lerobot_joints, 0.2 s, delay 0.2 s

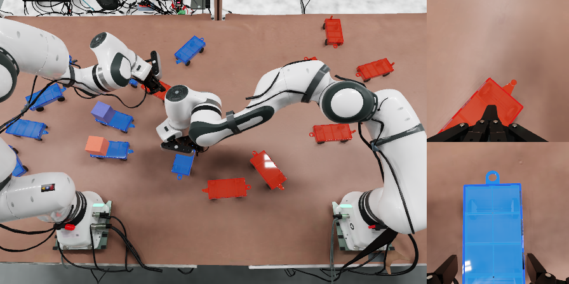R joints 27 71 59 -79 -50 116 -79, 232 140 31, -23 3 -97, 21 98 -2, 88. L joints 10 27 -34 -131 -22 163 80, 511 255 69, 4 -40 -92, -99 -16 3, 0. Camera -93 17 1041, 34 1 -94, 0 -100 -1
{"right_j1.pos": 26.7, "right_j2.pos": 70.8, "right_j3.pos": 59.4, "right_j4.pos": -78.8, "right_j5.pos": -49.6, "right_j6.pos": 116.0, "right_j7.pos": -79.1, "right_grip.pos": 99, "left_j1.pos": 9.8, "left_j2.pos": 26.6, "left_j3.pos": -34.2, "left_j4.pos": -131.2, "left_j5.pos": -21.6, "left_j6.pos": 163.1, "left_j7.pos": 79.9, "left_grip.pos": 0}

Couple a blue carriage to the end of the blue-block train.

{"right_j1.pos": 27.0, "right_j2.pos": 70.9, "right_j3.pos": 58.7, "right_j4.pos": -79.1, "right_j5.pos": -50.8, "right_j6.pos": 117.1, "right_j7.pos": -78.9, "right_grip.pos": 100, "left_j1.pos": 7.9, "left_j2.pos": 30.0, "left_j3.pos": -32.4, "left_j4.pos": -129.4, "left_j5.pos": -20.1, "left_j6.pos": 165.2, "left_j7.pos": 79.8, "left_grip.pos": 1}
